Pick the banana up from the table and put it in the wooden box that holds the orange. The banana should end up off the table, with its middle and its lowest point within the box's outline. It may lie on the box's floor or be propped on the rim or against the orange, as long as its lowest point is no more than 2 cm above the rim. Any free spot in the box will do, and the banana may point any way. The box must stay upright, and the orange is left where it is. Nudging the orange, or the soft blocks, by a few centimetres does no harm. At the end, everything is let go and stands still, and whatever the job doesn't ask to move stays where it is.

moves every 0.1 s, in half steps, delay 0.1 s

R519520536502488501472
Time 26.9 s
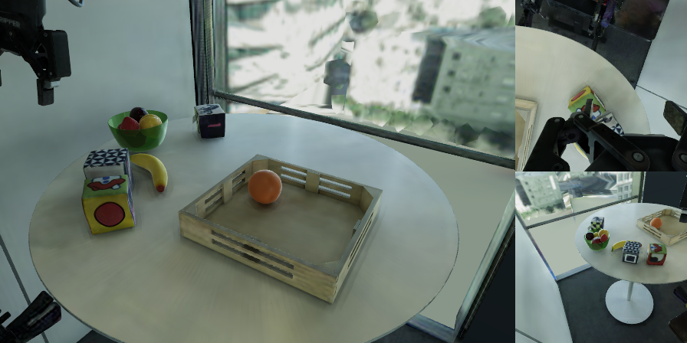C529 R417542370480598492406483529088e391433271

R538540570504474500472
R561560611506460501475
R577576639506452501485
R588584656506448501494
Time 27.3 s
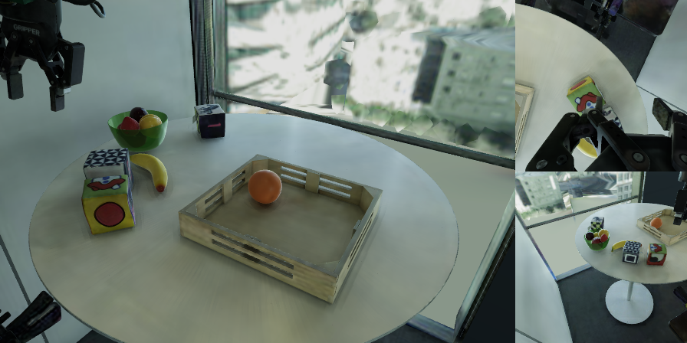C529 R421546378481598494403482517062e394433279

R591590663503446502500
R592590666504444500500
R592588666506444501500
R590592665506444501500
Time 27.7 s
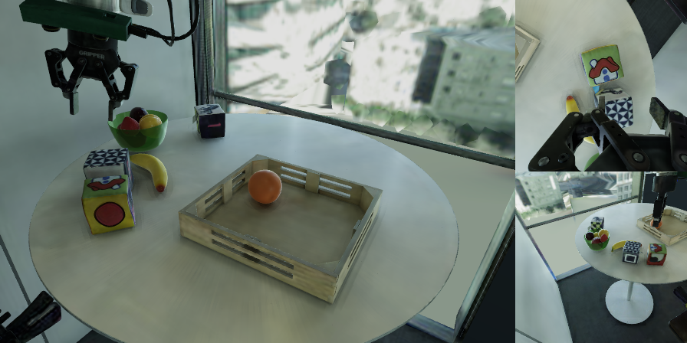C529 R431558398482598492402481491060e404438302

R592594661507446500500
R584600647507448500500
R574606632507452500500
R555598601506462501500
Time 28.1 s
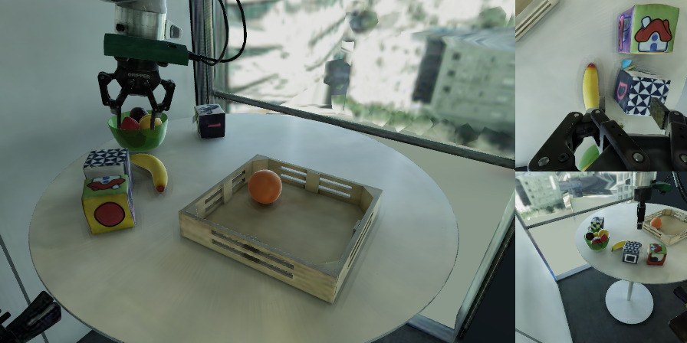C529 R442572417484598491408482466060e413451323

R539586577506474501500
R525564553504484500500
R518544538504490500500
R512520528503494499500
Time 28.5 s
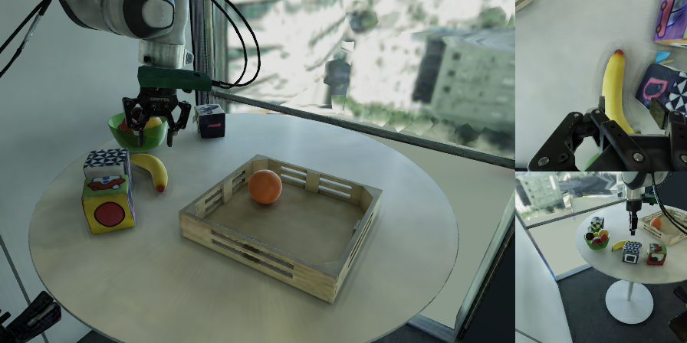C529 R446585425484598490413482455060e418462334

R510504522503494499500
R512496519
R512494516
R511496513
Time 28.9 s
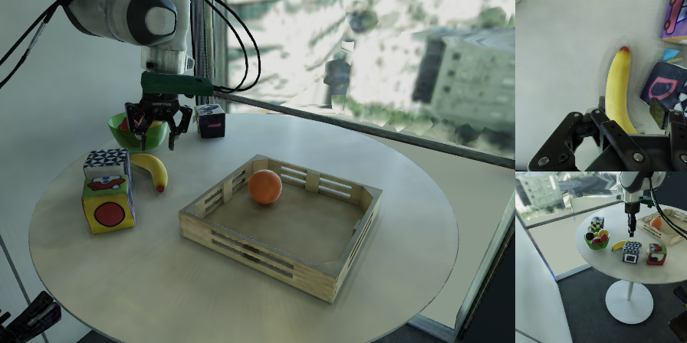C529 R446588427484598490413482454060e419464335

R509496512
R508498509
R506500506
hold
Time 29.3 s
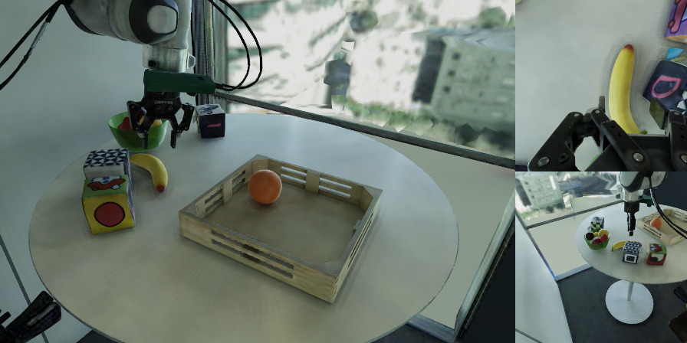C529 R447587428485598491414483453060e420464336

hold
hold
R497498498
R497496498
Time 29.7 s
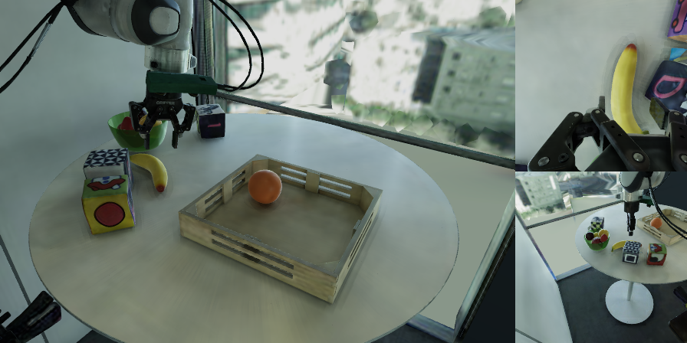C529 R448587429485598492414483452060e420465336

R498496496
R499498497
R499498497
R499498497
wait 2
R498526496499504502500
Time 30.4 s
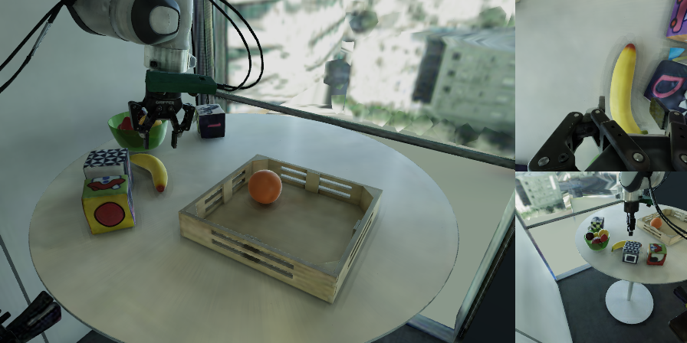C529 R448587429485598491414482452060e420465336

R498548496499508502500
R496564495498510503500
R498556499501510503500
R499552506503510502500
R498542512504508500500
